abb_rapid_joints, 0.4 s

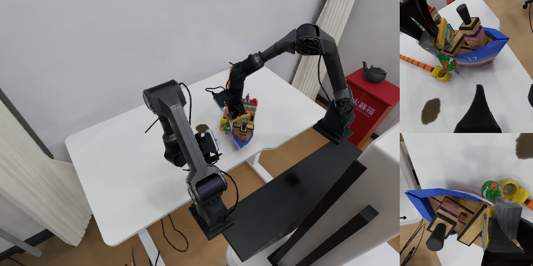R joints 41 123 -76 -1 46 -37, 293 -49 144, -2 1 -100, 98 -21 -2, 24. L joints -1 136 -30 75 -63 45, 208 105 109, 5 -87 -50, -89 19 -41, 56. Camera -257 508 932, 53 -37 -77, -57 -82 0
T_ROB_R: MoveAbsJ [40.9,123.2,-76.2,-0.8,46.2,-36.6], vmax, fine, tool0;
T_ROB_R: g_MoveTo 23.8;
T_ROB_L: MoveAbsJ [-1.2,135.7,-30.0,75.1,-62.7,44.8], vmax, fine, tool0;
T_ROB_L: g_MoveTo 56.0;

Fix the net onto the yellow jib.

T_ROB_R: MoveAbsJ [41.7,123.6,-75.3,-2.5,44.1,-34.9], vmax, fine, tool0;
T_ROB_R: g_MoveTo 0.0;
T_ROB_L: g_MoveTo 56.2;
